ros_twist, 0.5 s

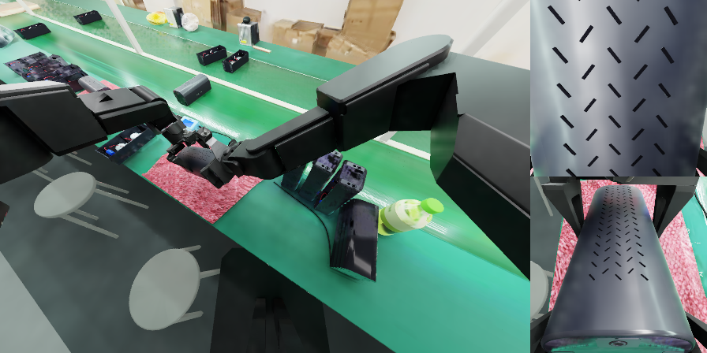R 483 169 200, 37 60 -71, 85 -53 -1, 92. L 539 260 149, -31 -47 -82, -85 53 1, 92. Base. Camera 217 26 585, 50 0 -86, 0 -100 0

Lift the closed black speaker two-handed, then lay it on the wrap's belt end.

right_twist: {linear: {x: 0.003, y: -0.001, z: 0.008}, angular: {x: 0.01, y: -0.01, z: 0.00}}
right_gripper: {position: 0.051}
left_twist: {linear: {x: 0.004, y: -0.001, z: 0.010}, angular: {x: -0.02, y: -0.01, z: 0.01}}
left_gripper: {position: 0.051}
cmd_vel: {linear: {x: 0.000, y: 0.000}, angular: {z: 0.000}}
